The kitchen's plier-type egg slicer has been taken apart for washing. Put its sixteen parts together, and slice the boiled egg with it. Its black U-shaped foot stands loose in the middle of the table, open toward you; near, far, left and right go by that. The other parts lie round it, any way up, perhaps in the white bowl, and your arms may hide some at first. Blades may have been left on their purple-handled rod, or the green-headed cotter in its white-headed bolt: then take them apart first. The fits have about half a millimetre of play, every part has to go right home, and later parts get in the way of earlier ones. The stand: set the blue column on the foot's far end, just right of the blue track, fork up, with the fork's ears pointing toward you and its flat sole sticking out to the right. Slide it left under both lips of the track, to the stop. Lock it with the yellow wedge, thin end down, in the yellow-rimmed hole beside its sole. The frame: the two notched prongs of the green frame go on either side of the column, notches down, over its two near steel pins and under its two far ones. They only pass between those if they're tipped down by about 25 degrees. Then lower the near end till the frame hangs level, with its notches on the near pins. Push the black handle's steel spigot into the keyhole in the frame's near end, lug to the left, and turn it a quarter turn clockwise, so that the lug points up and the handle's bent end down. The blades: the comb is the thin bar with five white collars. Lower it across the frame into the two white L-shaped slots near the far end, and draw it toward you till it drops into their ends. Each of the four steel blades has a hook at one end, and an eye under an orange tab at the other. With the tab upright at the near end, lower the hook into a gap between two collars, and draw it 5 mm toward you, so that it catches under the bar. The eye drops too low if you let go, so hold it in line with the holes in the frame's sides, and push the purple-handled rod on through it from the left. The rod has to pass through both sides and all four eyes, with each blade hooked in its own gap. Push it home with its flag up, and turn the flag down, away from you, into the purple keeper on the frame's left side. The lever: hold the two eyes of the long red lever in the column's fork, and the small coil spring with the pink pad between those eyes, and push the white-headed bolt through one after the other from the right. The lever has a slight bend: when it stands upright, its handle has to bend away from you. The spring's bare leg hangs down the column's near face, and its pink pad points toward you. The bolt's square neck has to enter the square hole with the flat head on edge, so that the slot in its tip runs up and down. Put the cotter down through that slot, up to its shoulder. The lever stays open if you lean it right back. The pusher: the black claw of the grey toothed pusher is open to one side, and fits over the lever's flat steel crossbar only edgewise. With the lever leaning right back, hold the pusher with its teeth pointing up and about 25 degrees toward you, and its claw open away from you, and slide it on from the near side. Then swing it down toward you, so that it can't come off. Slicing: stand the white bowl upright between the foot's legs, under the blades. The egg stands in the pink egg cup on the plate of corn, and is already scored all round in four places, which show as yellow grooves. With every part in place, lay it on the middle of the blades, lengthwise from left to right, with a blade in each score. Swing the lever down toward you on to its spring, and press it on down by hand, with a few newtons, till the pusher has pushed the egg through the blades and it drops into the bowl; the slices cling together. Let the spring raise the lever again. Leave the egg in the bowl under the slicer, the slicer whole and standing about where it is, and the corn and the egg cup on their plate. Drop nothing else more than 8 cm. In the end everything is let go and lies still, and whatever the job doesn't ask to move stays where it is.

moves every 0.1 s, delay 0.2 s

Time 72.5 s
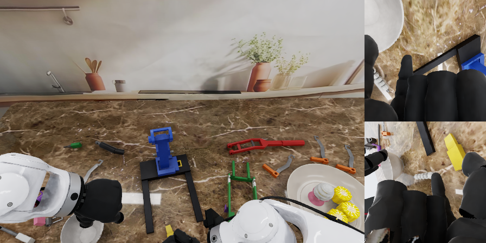C546 R495642286486591539594499535037e598575239 L449634298471594482581534548038e379555237

R498505502
R498506502
R498508502
R498508501
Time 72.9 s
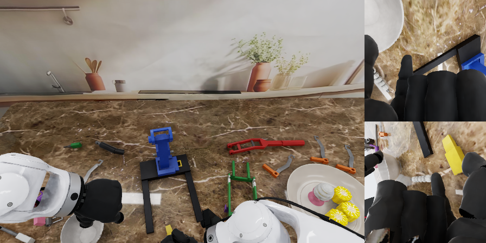C546 R494645287486591540594499535037e596577239 L449634298471594482581534548038e379555237

R499507501
R499505500
R499503500
hold
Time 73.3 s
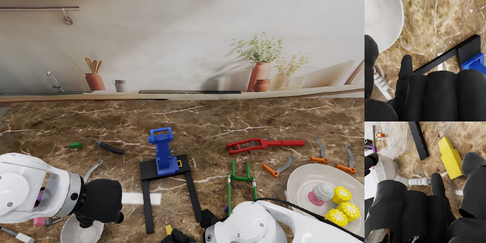C546 R493647288486591540594499535037e595578240 L449634298471594482581534548038e379555237

hold
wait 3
R499502499
R499504500
R500506500
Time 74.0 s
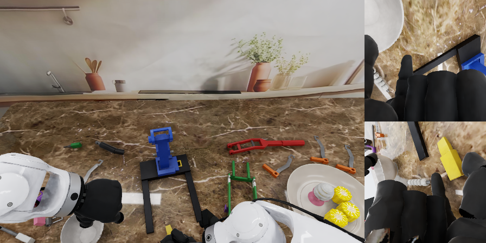C546 R493648288486591540594499535037e594578240 L449634298471594482581534548038e379555237

R500507500
R500504500
hold
hold
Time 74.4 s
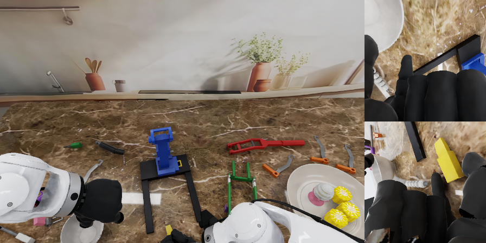C546 R493650288486591540594499535037e594578240 L449634298471594482581534548038e379555237

hold
R501502497500500501486
R502504495500500501486
R503505496500500500495
R502503498500501499480
